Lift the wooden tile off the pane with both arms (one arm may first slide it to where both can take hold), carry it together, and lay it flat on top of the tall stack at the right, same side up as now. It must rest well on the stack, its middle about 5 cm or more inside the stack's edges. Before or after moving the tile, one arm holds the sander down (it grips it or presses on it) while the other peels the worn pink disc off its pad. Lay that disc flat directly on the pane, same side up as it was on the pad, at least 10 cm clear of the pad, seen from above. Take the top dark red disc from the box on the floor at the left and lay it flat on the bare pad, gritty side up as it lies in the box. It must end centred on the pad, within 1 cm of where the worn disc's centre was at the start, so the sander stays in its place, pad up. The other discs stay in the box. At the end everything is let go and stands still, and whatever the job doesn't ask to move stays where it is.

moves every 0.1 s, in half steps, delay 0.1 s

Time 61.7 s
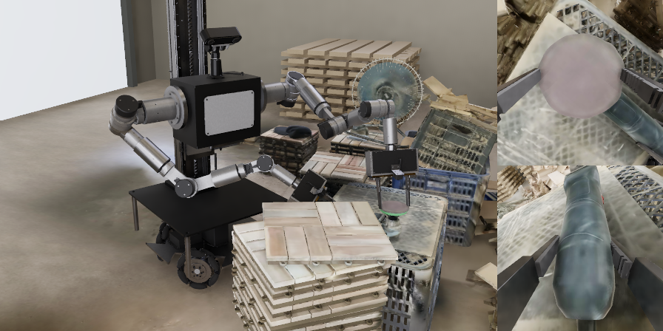C521 R581692630582550474453535419050e449669638 L618673607507595469402501482089e588626690 E500545

L500502500500500500490
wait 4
L500498500
L500496500
L500494500
L500490500
L500486500
L500486500
L500478500
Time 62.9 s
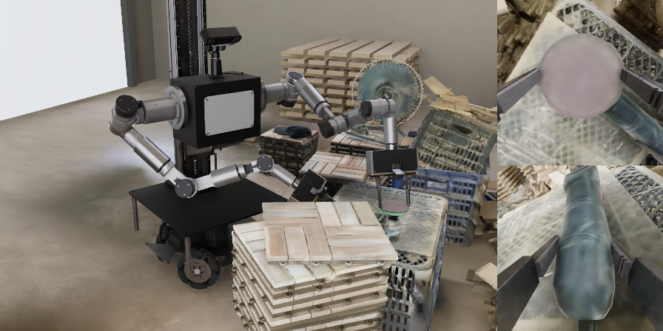C521 R581692630582550474453535419050e449669638 L618672607507595470402501482089e588624690 E500545

L500470500
L500474500
L500482500
L500490500
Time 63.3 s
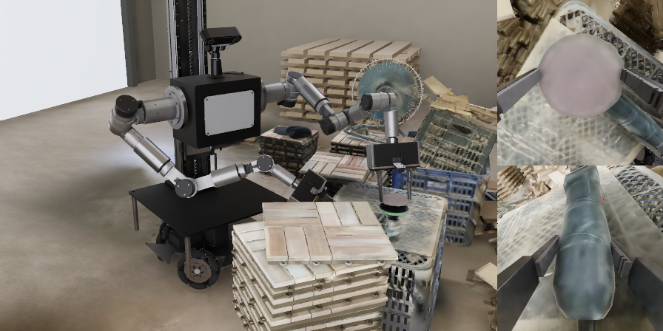C521 R581692630582550474453535419050e449669638 L619667607507595470402502482089e589621689 E500545

hold
hold
hold
R500500500500500500540 L499500504
